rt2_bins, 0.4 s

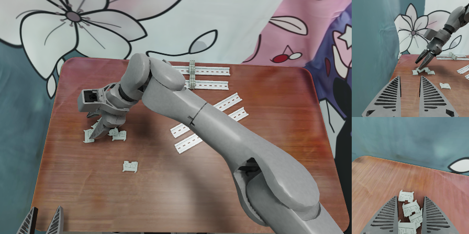R 543 172 53, -8 61 -79, 99 12 0, 64. L 301 246 156, 93 -8 -36, -8 -100 0, 50. Camera 325 -40 724, 31 -9 -95, -12 -99 5

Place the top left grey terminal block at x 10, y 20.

0 129 128 116 107 119 122 114 128 128 128 128 128 128 146
